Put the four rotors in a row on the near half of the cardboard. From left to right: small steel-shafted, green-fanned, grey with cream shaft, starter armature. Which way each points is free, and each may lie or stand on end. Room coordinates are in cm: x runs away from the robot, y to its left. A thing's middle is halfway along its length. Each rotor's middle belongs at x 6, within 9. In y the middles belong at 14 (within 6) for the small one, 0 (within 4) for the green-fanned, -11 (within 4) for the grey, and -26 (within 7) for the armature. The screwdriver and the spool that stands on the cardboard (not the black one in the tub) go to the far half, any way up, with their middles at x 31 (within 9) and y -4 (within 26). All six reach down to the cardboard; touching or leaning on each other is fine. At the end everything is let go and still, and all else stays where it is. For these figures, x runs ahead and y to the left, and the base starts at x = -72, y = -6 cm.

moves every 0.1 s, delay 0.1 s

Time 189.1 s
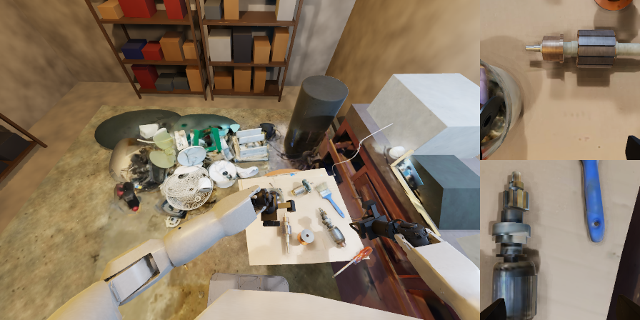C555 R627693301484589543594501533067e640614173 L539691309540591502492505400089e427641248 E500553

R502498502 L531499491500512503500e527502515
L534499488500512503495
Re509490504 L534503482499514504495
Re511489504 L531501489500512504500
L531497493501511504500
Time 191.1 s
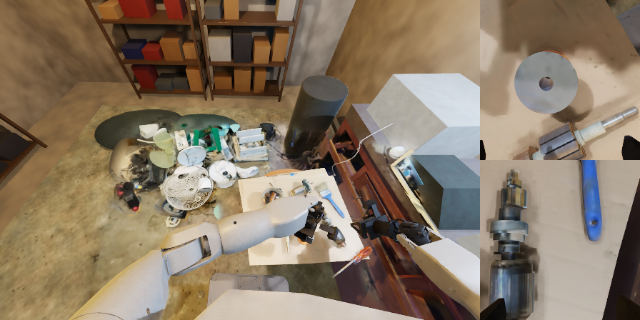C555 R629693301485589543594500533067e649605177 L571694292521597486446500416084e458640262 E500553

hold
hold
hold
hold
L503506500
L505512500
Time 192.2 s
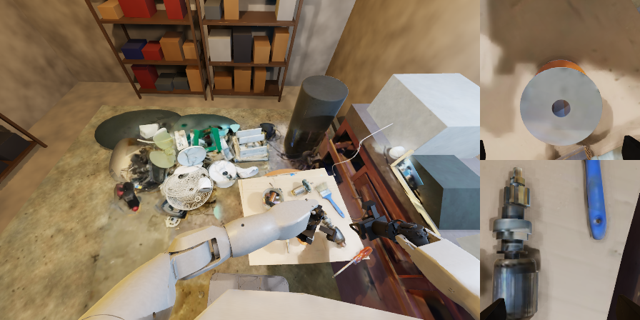C555 R628693301484589543594501533067e649605177 L575705293520597488446500416084e464641259 E500553

L501503498
hold
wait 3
L500505500
L501508499
L503516498
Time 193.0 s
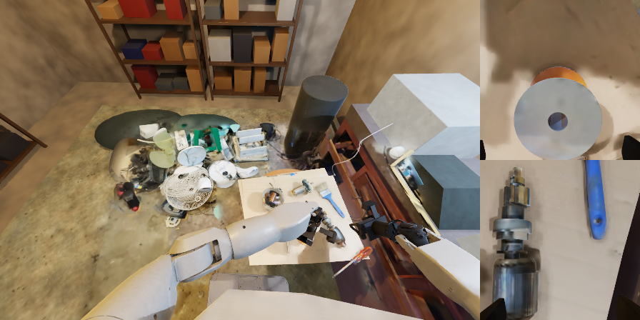C555 R628693301484589543594501533067e649605177 L575708292520597488446501416084e465642258 E500553

L506522496
L506523494
L505519493
L504512495499500500485
L502508496499500500485
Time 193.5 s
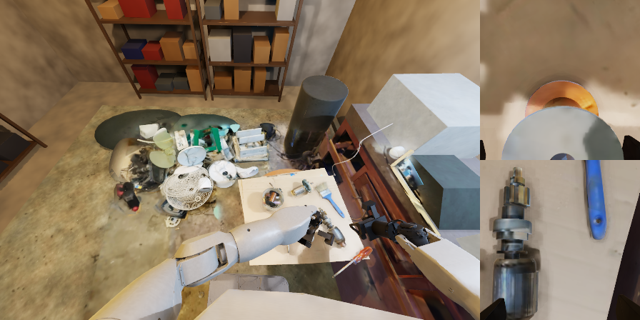C555 R628693301484589543594501533067e649605177 L577717292520597488446501416081e469643255 E500553

L502504497499500500460
L501502498500500500460
L501501500500500500460
L501501500500500500460
L501501499500500500460
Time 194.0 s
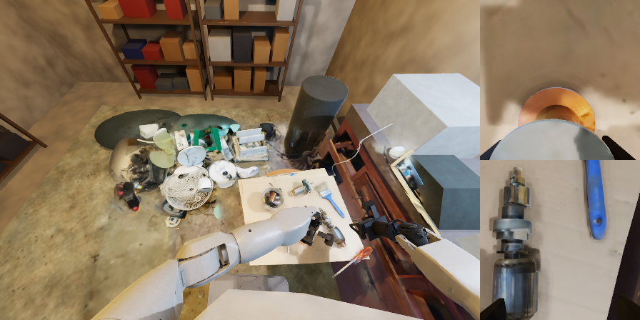C555 R628693301484589543594501533067e649605177 L578718291520597486446499416058e470643255 E500553

L501496500
L501491500
L500480499
L500470499
L500456502
L500447506
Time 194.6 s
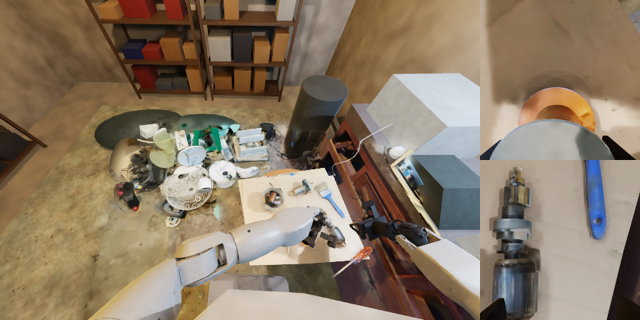C555 R628693301484589543594501533067e649605177 L578711288519597485445498416058e468642256 E500553

L500441505
L500440505
L499453504
L499466504
L498483502e498499502
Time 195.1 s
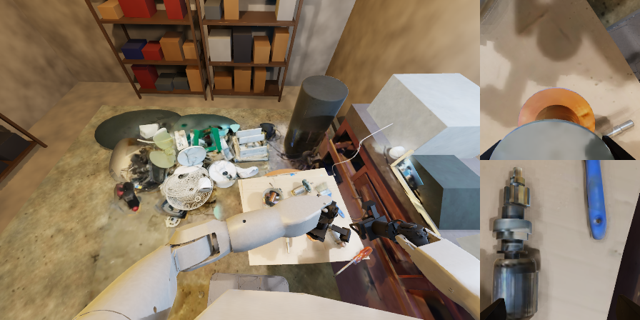C555 R628693301484589543594501533067e649605177 L578687290520597486445499416058e464638264 E500553

L498493500e499501498
L499497501
L499498498
L499498499
L499498499
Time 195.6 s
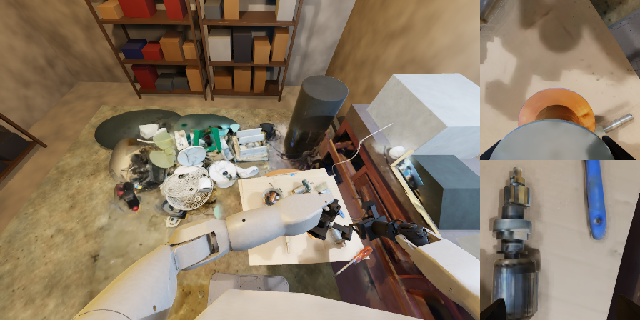C555 R628693301484589543594501533067e649605177 L578684291520597487446500416058e464638265 E500553

L499498499
L500498500
hold
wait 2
L495499506500501500490
L490499510500503500490
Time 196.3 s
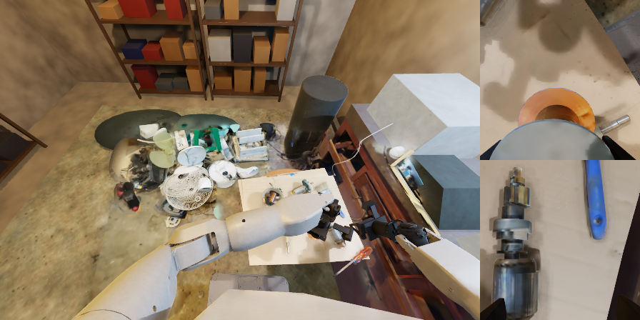C555 R628693301484589543594501533067e649605177 L578684290520597486445499416058e464638265 E500553

L480500520501504500490
L473500528501505500490
Re507491504 L474501526501504500490
Re509489505 L474501526501504501490
R502498500 L473502526500505501490e480487517
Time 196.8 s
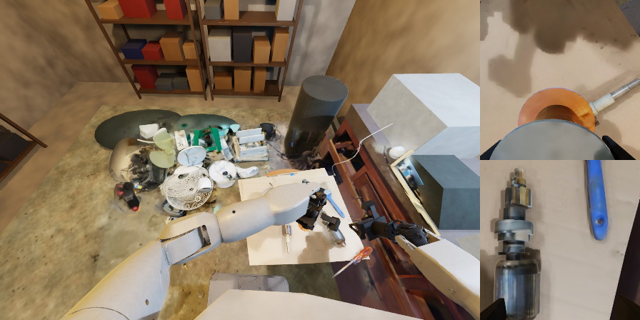C555 R627694300484589543594502533067e650604178 L569684300519597485439500421058e457636269 E500553

R502498501 L472501528500506501490e479485520
L481499523502503501490
R499502498 L479501524502503501490
R500501499e507490505 L476502523500505500490
R500500500e508489506 L473502526500506500490
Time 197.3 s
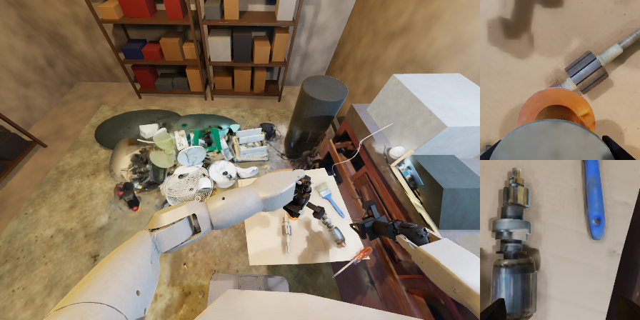C555 R628693301484589543594501533067e652602179 L559684310518597483432500427058e450631276 E500553

R502499501 L479500522e485486514
R501499501 L478500523501502501490e484484516
L476499525501505501490
L471500530501505501490
Re506492505 L480500521
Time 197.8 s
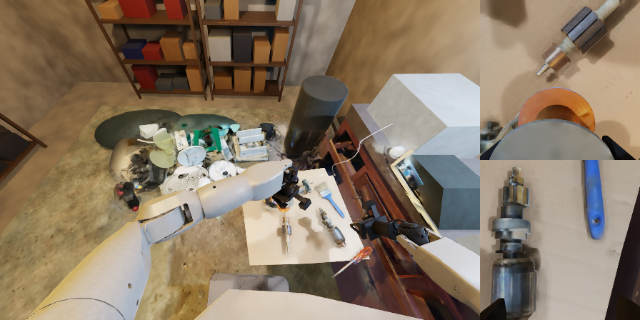C555 R628693301484589543594501533067e654600180 L549684321516597481425500433058e444626281 E500553

Re507491506 L479501521500503500490
L476501523500506500490e487486512
R501499502 L471500528500505501490e486482514
L478498524
L478498525501502501490
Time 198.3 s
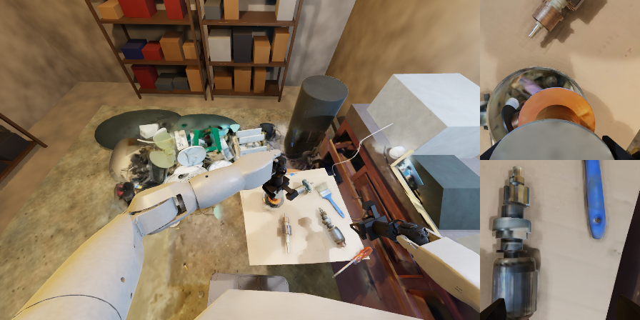C555 R628693301484589543594501533067e655598181 L539684331515597480420499440058e439621285 E500553

L476501524500505500490
Re505492505 L473502526500506500490
Re506491505 L481499520501503500490
R501499501 L479503521501502501490e493487509
R501498502 L477509523500505500490e495487510
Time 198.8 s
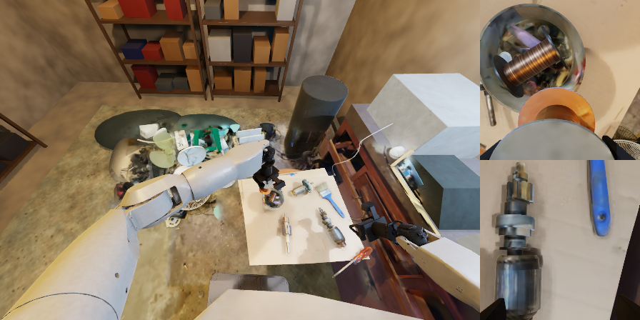C555 R628694300484589542594502533067e656596182 L530684341513597479416500446058e436616289 E500553

L471512530501505501490
L476519526501504501490
L483528518501504501490
L487534511500504501490
Re504494504 L497536504
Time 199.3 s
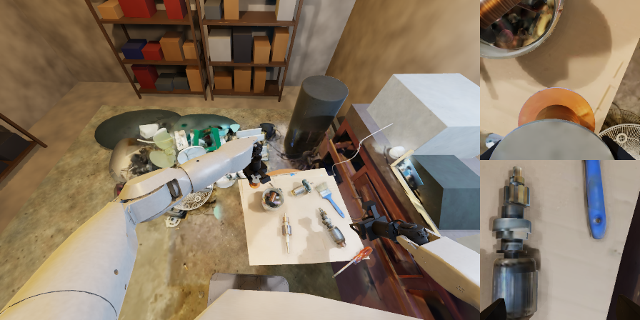C555 R628693301484589543594501533067e657596182 L518694353511597479412499453058e437614291 E500553

Re504493504 L503537501
L504530498
L503529498
L502530500
L501528500
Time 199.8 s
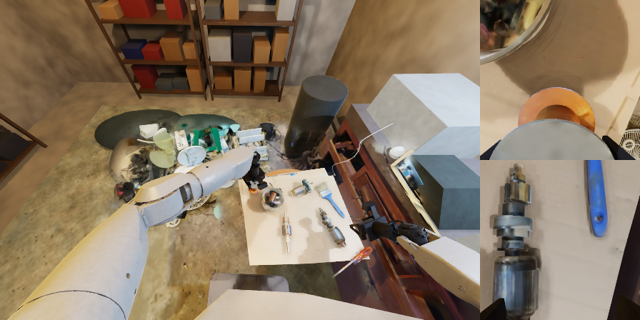C555 R628694300484589542594501533067e658595183 L518710353511597478411500455058e444617290 E500553

L501525498
L501517498
L503510500
L502505500
Re503496503 L503503500
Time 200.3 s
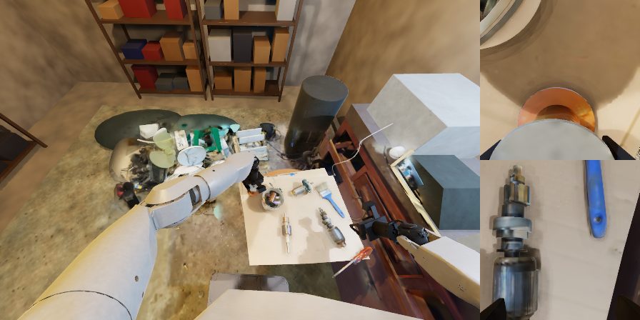C555 R628694300484589543594501533067e658594183 L517718353510597478411499455058e450619289 E500553

Re503496503 L503503500
L502502500
L502503500
L502503499
L502502500500499499518
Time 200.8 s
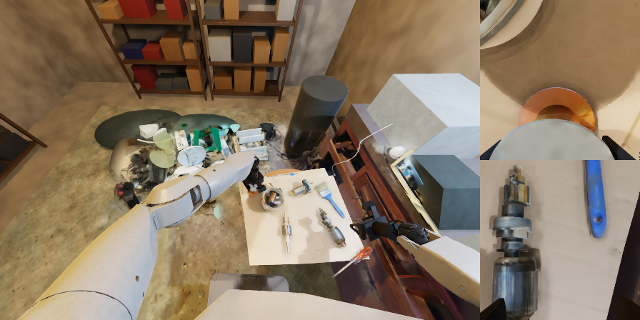C555 R628694300484589543594501533067e658594184 L518718353510597478410499455058e450619289 E500553

L502501500500499499518
L501501500500500500516
L499501499
L498501499
L497500500
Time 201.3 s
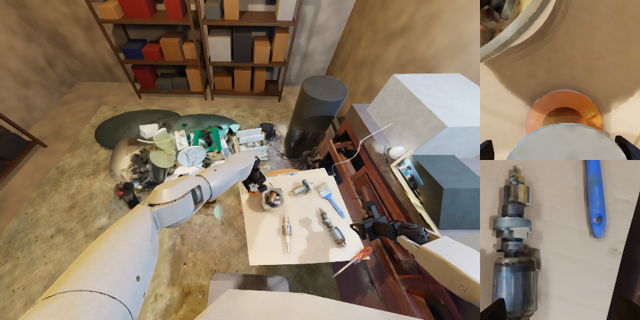C555 R628694300484589543594501533067e658594184 L519718354512597478411501455074e451619289 E500553

L497500500
R494501499500501500500 L498495500
R488502498500502500500 L498489500
R475502495500504500500 L498476501
R466504492500505501500 L495469503
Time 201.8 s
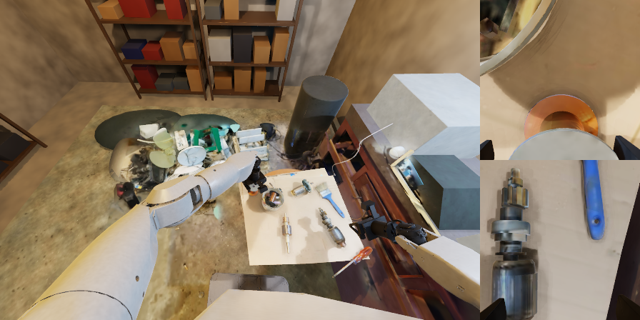C555 R627694301487589544595499531067e657595183 L520716352510597477410499456074e449619289 E500553

R467505492500504502500 L493473506
R474504494500503502500 L491478504
R480502497500503501500e495508500 L491482499
R482500499e498505503 L492484497
R485499500500501500500 L491487498
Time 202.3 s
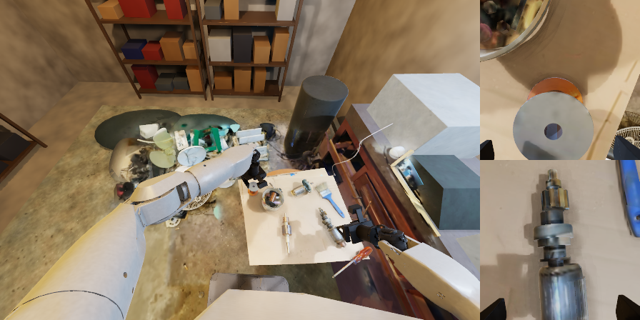C555 R613696297488589544597501524067e651603180 L517704353511597478410500456074e441616290 E500553

R489499500 L493489499
R490500499500502500500 L495491499
R490501498e501500503 L496492499
R490502498500501501500e503498505 L496492500
R491500499 L495492500
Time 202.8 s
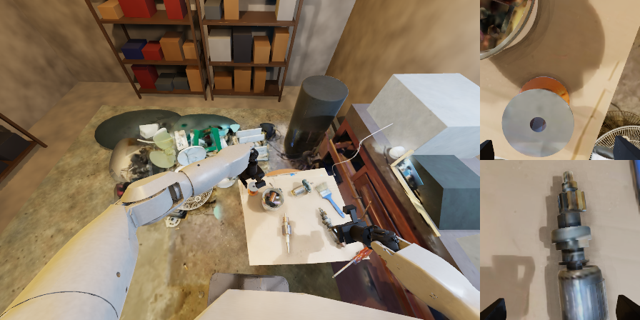C555 R608697297490589544598501521067e650606180 L515701351510597477410499456074e436615290 E500553

R496497503501502499500 L495492500
R496498501 L496494501
R496500500e502498503 L498496502
R498501499e503496503 L499498502
L500498502
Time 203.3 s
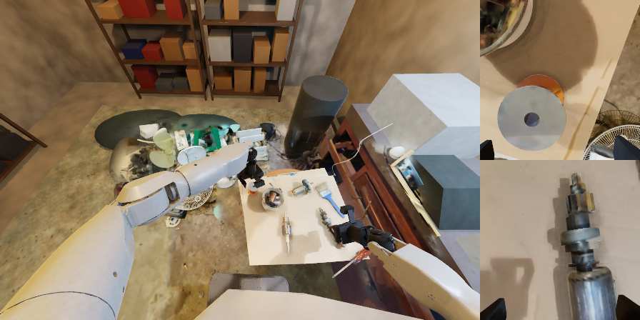C555 R606697297491589544598501520067e650606181 L513699351510597478410499456074e434615290 E500553

R502498502 L500498501
hold
hold
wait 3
R485502497500502500500 L489494493
R470503494500504501500 L479487485
